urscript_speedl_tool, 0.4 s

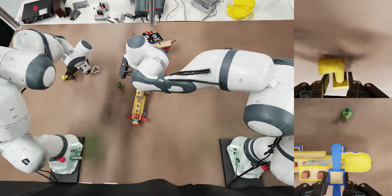R -67 783 361, -3 100 -1, 17 1 99, 31. L -619 923 482, -68 70 -22, 31 0 -95, 40. Camera 946, -4 95 32, 100 4 0

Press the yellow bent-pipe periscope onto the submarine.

speedl(in_tool([0.000, 0.000, 0.000, 0.00, 0.00, 0.00]), a=5) # right
rq_move(255) # right
speedl(in_tool([0.001, 0.001, 0.002, 0.00, 0.00, 0.01]), a=5) # left
rq_move(255) # left
